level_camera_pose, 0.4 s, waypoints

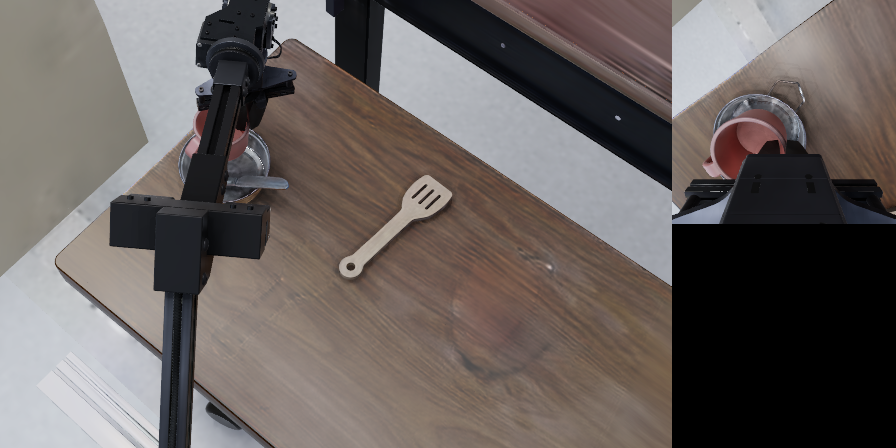R -94 834 547, -10 99 -4, 95 11 29, 7. Camera 922, 0 89 45, 100 0 0
R476709387490599496595511529007

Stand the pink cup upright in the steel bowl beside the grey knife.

R476710387490599497596510527000
